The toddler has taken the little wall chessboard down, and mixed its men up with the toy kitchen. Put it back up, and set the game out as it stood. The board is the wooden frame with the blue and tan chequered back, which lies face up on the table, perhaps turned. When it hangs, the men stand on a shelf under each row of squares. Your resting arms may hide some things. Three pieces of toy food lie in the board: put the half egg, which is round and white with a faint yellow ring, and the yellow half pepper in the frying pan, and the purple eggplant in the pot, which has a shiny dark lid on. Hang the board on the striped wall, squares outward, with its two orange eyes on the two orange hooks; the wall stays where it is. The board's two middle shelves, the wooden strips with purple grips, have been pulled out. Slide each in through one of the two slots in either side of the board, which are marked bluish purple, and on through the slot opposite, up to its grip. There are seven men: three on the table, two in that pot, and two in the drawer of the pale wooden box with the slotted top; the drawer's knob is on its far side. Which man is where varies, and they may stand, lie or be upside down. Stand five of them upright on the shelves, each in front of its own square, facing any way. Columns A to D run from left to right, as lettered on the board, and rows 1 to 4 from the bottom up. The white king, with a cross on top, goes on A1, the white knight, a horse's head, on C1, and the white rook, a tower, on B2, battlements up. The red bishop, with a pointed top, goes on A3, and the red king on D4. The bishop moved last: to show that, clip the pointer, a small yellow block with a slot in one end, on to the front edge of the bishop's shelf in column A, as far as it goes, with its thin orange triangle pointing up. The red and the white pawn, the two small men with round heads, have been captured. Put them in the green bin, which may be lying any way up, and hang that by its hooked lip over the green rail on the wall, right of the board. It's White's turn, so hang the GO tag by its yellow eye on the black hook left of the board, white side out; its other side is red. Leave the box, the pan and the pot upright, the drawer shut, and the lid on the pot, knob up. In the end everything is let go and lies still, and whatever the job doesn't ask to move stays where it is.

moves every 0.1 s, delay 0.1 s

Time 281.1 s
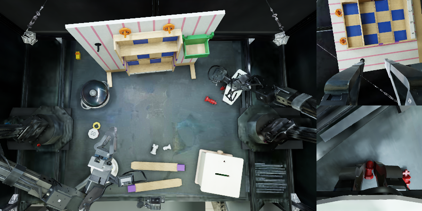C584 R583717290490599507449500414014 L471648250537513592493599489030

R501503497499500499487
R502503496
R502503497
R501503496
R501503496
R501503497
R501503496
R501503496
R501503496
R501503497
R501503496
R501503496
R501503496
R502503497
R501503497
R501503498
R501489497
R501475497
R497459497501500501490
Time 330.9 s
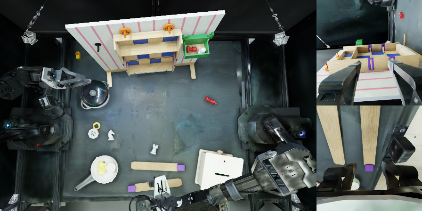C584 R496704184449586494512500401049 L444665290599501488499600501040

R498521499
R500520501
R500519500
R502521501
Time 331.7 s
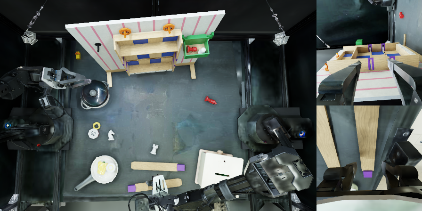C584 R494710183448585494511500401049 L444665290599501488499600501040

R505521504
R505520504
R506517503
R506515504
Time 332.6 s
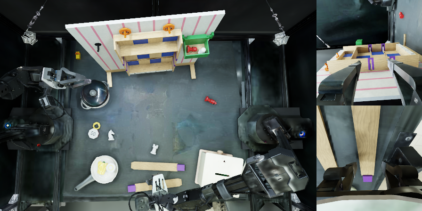C584 R494714183448585494511500401049 L444665290599501488499600501040

R504508503
R503506502
R501503502
R501502500
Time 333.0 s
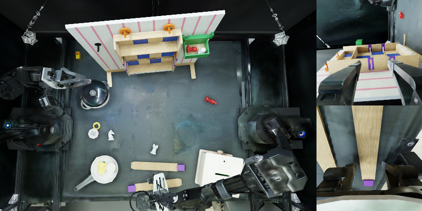C584 R495716184450586495511501401049 L444665290599501488499600501040

R501502501
R501502501
hold
hold
R501502501
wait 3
R500500501499500500460
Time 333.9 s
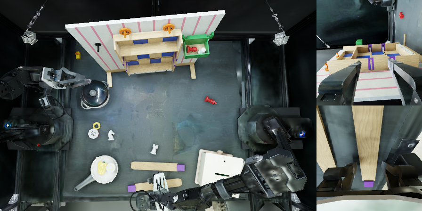C584 R495716184450586495511501401049 L444665290599501488499600501040

R500500501499500500460
R500499500500500500464
R500499501500500500468
R500499501500500500468
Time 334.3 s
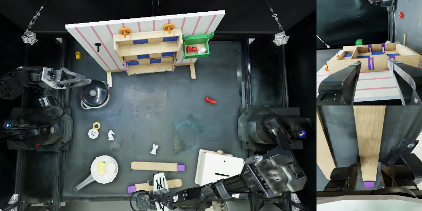C584 R495717184450586495511500401033 L444665290599501488499600501040

R500500501500500500468
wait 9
R500486501 L508500499
R500472501 L516500498
R499460508 L521500495
R494450512499502502490 L522500493
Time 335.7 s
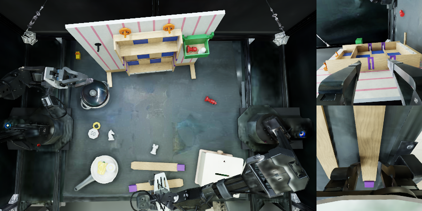C584 R497713185452588496511502401033 L448665290599501489499600501040

R492459510498502503490 L514500495
R489467521498504503490 L508499496
R488471530498505503490 L503499498
R487470538499506503490 L502500498
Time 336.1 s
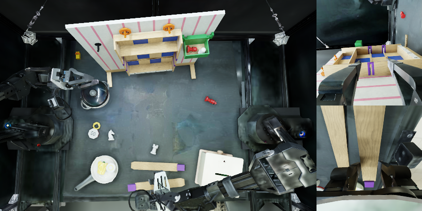C584 R496704190452588497509501400033 L451665290599501489499600501040

R491478530499505502490 L502500497
R492478530499505502490 L502500498
R493477532499504502490 L502500497
R492475537499505502490 L502500497
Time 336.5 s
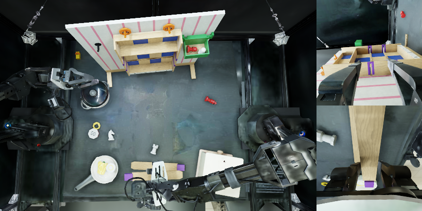C584 R494700201452588499503501400033 L451665290599501489499600501040

R492479530499505502490 L502500497
R492479531500505502490 L502499497
R493478532500504502490 L502500497
R492475538500505502490 L502500497
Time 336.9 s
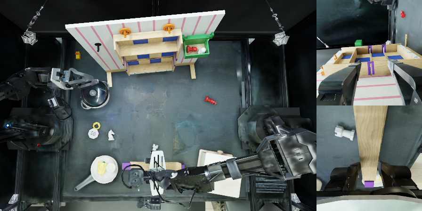C584 R492695212452588502498501400033 L451665290599501489499600501040

R493479531499505502490 L502500497
R493479531499505502490 L502500497
R492476532499504502490 L502500497
R490473538500505503490 L501500498
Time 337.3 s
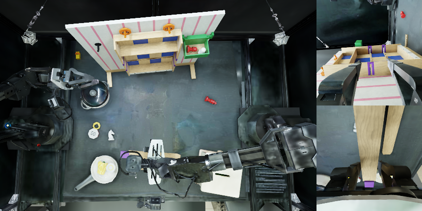C584 R491692223454588504493501400033 L451665289599501488499600501040

R490476531500505503490
R489475530499504504490
R490473532499504503490
R488470538499506504490
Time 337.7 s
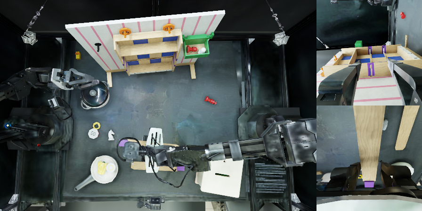C584 R490688233454589506488501401033 L451665289599501488499600501040

R490474530500505504490
R490474531500504504490
R490472532500504503490
R489469539500506503490
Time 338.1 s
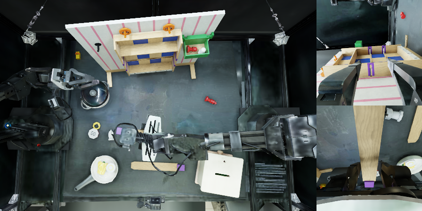C584 R488684244455589508483501401033 L451665289599501488499600501040

R491474532500505504490
R491476531500504504490
R490476533500504503490
R490473539500505503490
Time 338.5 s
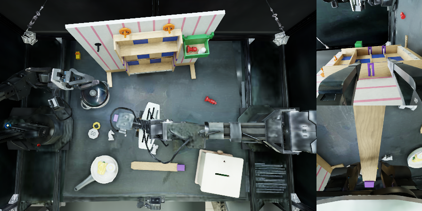C584 R486678254454588511478500402033 L451665289599501488499600501040

R492480532500505502490
R492483532500505501490
R491484531500504501490
R491483532500504501490
